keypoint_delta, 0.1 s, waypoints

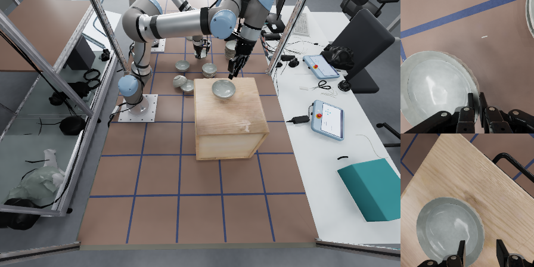R 166 578 635, -20 96 -21, 66 29 69, 39. L 7 923 1222, 7 96 28, -22 29 -93, 9. Camera 997, 1 88 48, 100 -2 0

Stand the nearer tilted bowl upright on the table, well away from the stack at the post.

R500500500497498497503501504 L499520500502498509498503491
